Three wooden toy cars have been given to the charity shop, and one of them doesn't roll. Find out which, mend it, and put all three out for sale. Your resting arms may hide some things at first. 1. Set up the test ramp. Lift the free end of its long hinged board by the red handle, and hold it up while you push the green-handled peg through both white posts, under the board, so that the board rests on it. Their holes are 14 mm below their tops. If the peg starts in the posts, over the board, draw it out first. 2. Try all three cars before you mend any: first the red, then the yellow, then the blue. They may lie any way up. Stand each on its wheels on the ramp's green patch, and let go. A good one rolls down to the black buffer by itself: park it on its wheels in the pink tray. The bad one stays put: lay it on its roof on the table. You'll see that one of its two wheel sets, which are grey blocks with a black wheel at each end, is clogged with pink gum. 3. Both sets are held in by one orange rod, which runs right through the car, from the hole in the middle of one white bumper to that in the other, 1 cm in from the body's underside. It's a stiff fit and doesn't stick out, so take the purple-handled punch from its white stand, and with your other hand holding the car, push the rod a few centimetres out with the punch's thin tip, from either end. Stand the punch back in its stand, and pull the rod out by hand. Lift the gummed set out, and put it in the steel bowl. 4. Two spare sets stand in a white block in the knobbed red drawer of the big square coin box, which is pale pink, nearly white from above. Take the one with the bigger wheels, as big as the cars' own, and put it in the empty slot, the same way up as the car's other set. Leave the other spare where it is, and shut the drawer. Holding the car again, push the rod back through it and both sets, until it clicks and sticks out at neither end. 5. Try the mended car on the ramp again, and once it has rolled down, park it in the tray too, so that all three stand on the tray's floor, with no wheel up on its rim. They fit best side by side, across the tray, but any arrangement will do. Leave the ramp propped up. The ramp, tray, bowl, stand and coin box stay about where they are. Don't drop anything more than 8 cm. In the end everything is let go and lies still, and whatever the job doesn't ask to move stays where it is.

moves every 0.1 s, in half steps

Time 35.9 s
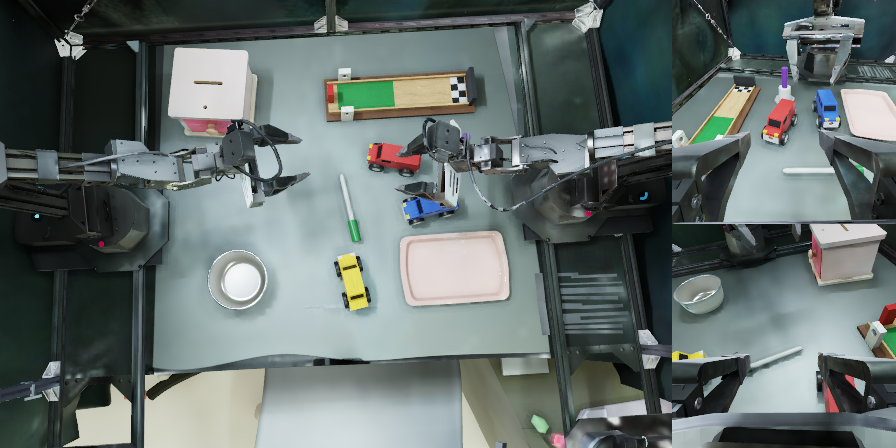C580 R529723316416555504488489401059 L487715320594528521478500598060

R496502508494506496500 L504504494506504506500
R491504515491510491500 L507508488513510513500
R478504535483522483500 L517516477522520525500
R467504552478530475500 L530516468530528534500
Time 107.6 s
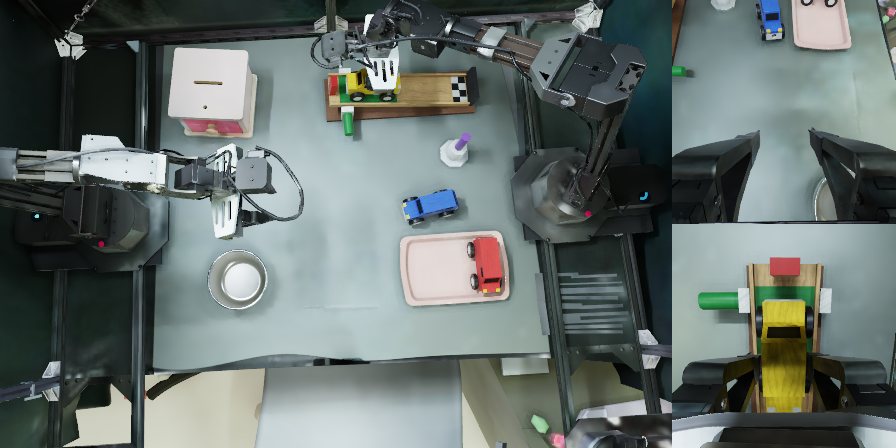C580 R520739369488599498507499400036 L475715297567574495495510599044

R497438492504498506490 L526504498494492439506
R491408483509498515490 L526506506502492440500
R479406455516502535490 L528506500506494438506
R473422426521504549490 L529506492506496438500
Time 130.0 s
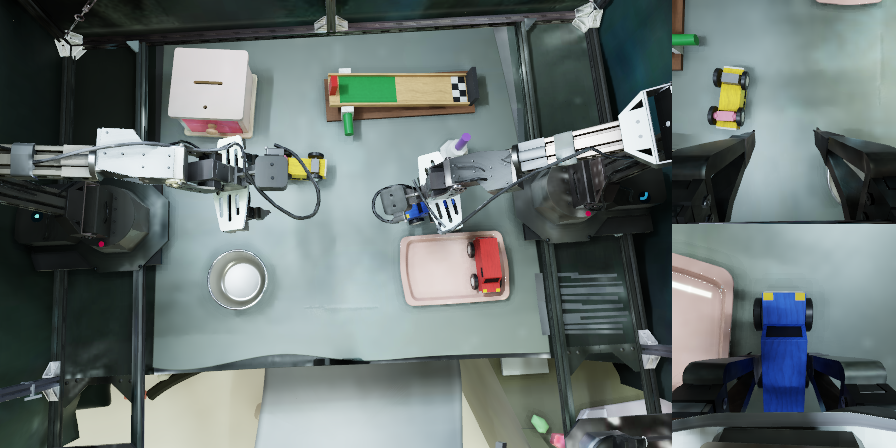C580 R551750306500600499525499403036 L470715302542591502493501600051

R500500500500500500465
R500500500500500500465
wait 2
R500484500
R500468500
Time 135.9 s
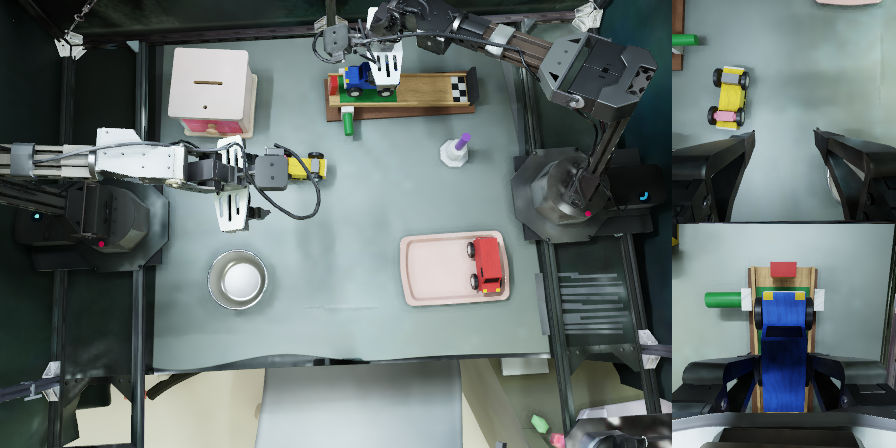C580 R520734369486599500507501400036 L470715302542591502493501600051

R504534498
R504538496
R506540496
R506534496
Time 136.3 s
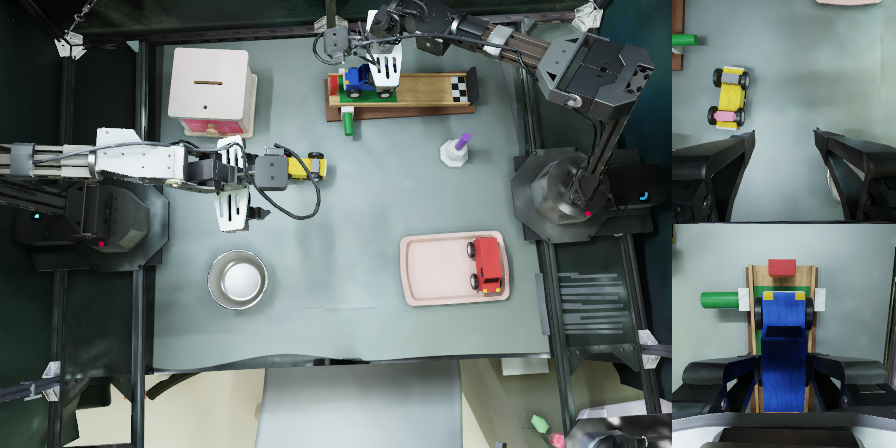C580 R520736370486599500507501400036 L470715302542591502493501600051

R506528496
R506524496
R506524496
R506524496
R506524496
R504522496
R504522496
R506522496
R506522496
R506522496
R504522496
R506522496
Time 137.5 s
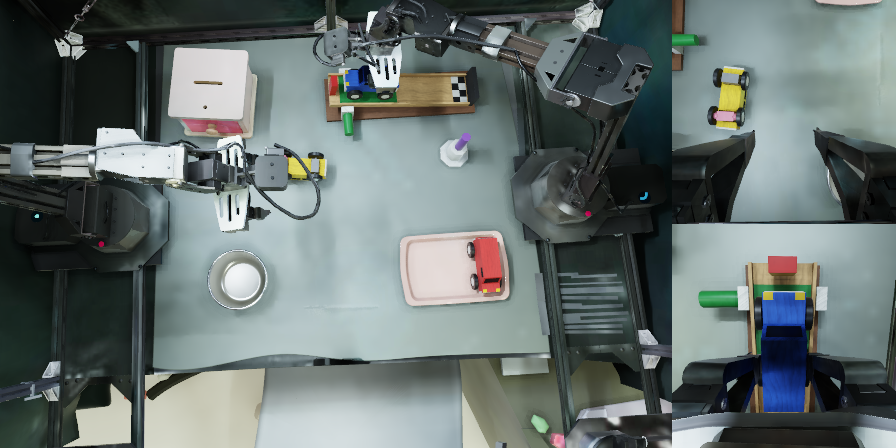C580 R520737370486599499507500400036 L470715302542591502493501600051

R504516496
R504514498
R504514498
R504514498
R502514496
R502514496
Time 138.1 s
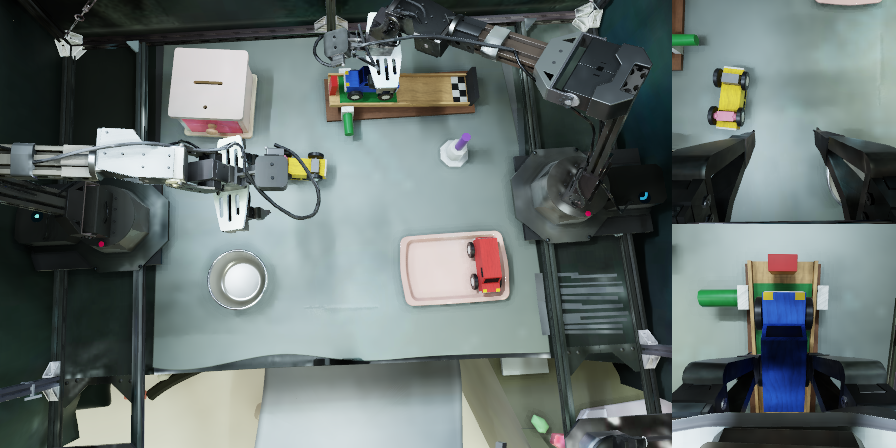C580 R520738370487599499507500400036 L470715302542591502493501600051

R502512496
R502510496
R502508498
R502510498
R502508498
R502508498
R502508498
R502508498
R500506498
R500504498
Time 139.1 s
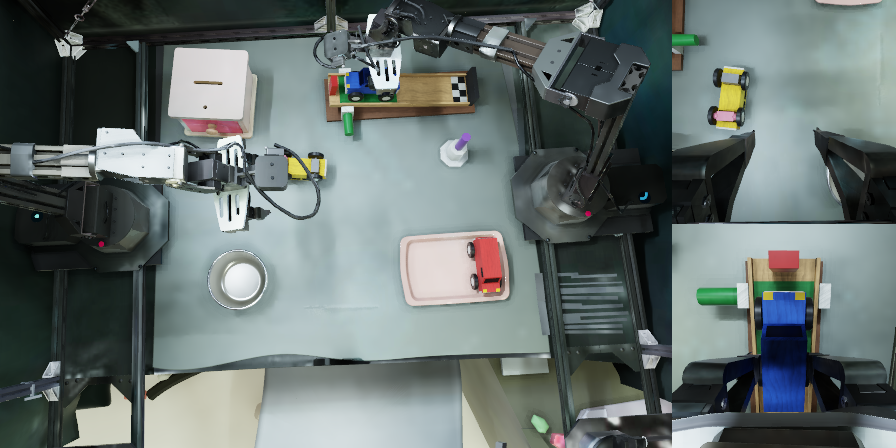C580 R521739369488599498507499400036 L470715302542591502493501600051

hold
hold
hold
hold
hold
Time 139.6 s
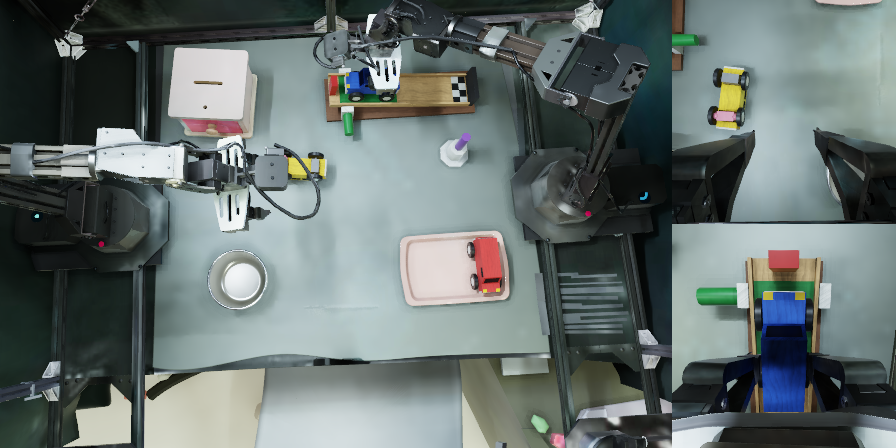C580 R521739369488599498507499400036 L470715302542591502493501600051

R500500500502500500517
R500500498502500500517
R500500498500500500515
hold
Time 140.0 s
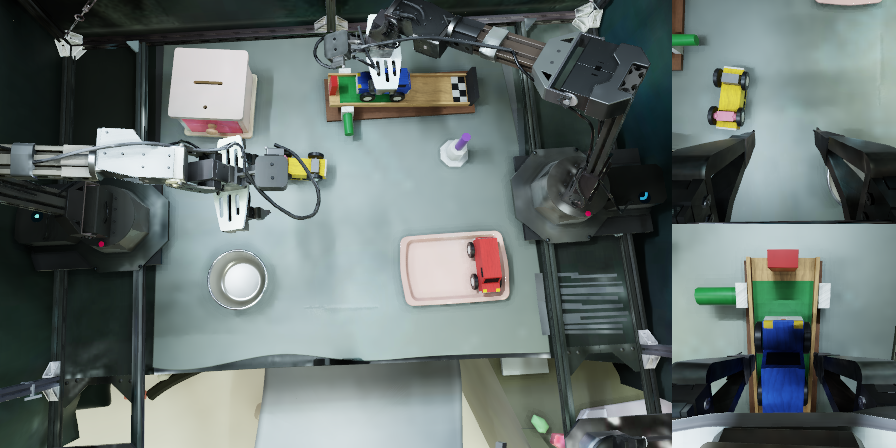C580 R521740369487599499507499400051 L470715302542591502493501600051

hold
hold
hold
hold
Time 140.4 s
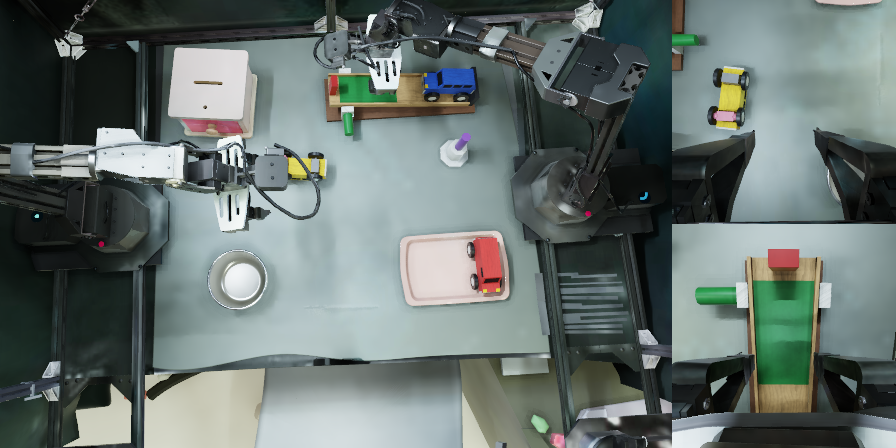C580 R521740369488599498507499400051 L470715302542591502493501600051

hold
hold
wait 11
R500484500
R502470500
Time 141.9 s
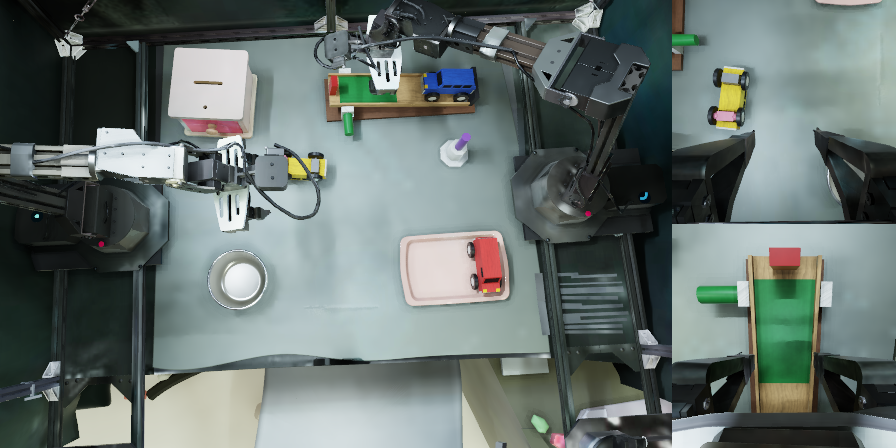C580 R521739369488599498507499400051 L470715302542591502493501600051

R514440503
R524418503502498502500
R562438508
R593468514
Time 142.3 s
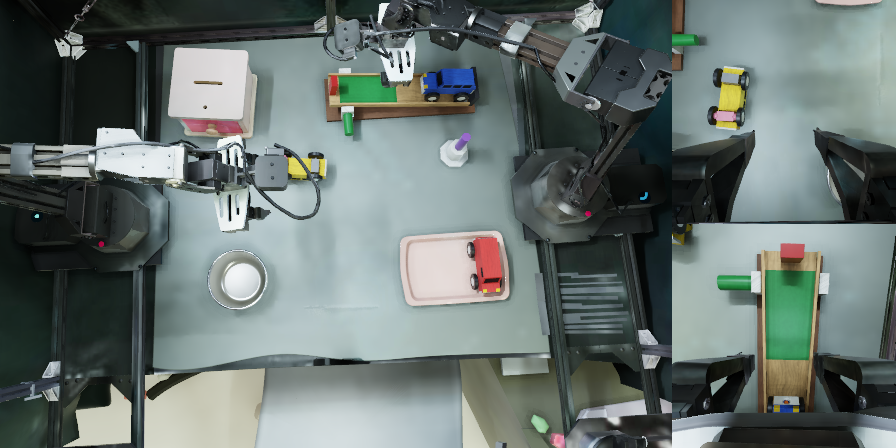C580 R528728368488599498509499400051 L470715302542591502493501600051

R621496516500500500505
R631508514500500500505
R633514512498502500505
R634516510
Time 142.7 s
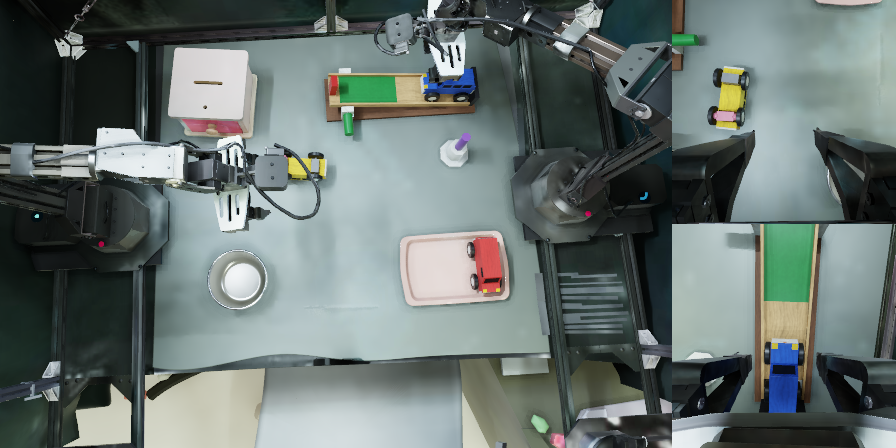C580 R550728371487599499510500401057 L470715302542591502493501600051

R608526507
R580536505498506498500
R542540501
R518540499
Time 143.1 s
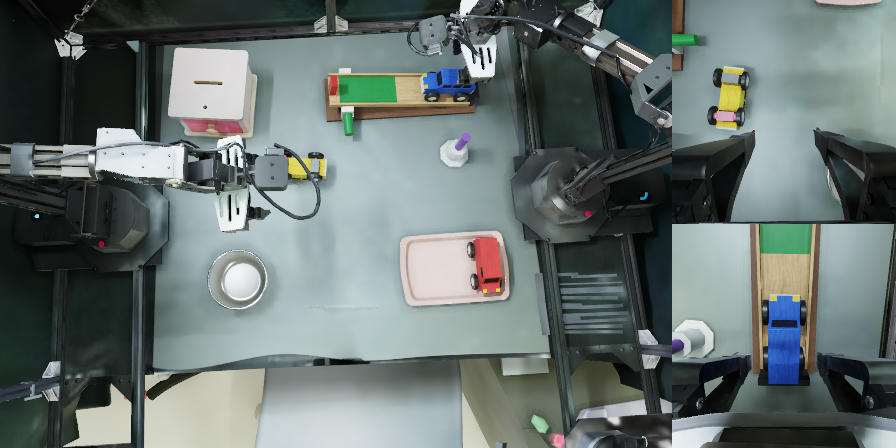C580 R562732372487599499508500400057 L470715302542591502493501600051

R506528498
R504520500
R504516500
R506516500
R506516500
R504514500
R504514500
R504516498
R504516498
R504514500
R504514500
R504514500
R504516498
R504514500
R504514500
R504514500
R504514500
R504514500
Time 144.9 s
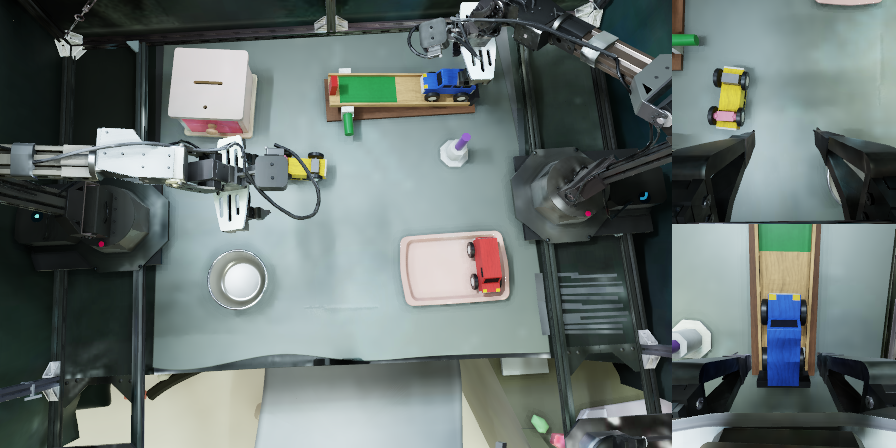C580 R562733372487599499508500400057 L470715302542591502493501600051

R504512500
R502508500
R502506498
hold
